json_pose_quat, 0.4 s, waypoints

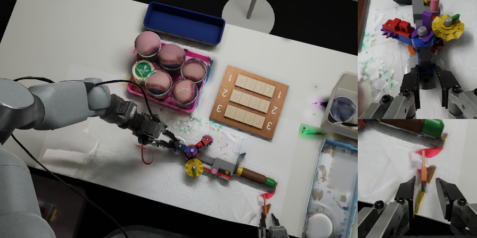R 216 -202 23, 68 18 -71, 27 -96 1, 28. L 348 111 44, -10 -75 -66, -99 13 0, 17. Camera 142 42 1317, 22 6 -97, 26 -97 0
{"right": {"position": [0.216, -0.202, 0.023], "rotation": [0.047, -0.916, -0.126, -0.378], "gripper": 0.028}, "left": {"position": [0.348, 0.111, 0.044], "rotation": [0.310, 0.599, -0.686, 0.273], "gripper": 0.017}}

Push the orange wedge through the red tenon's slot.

{"right": {"position": [0.225, -0.198, 0.014], "rotation": [0.045, -0.916, -0.126, -0.378]}, "left": {"gripper": 0.000}}
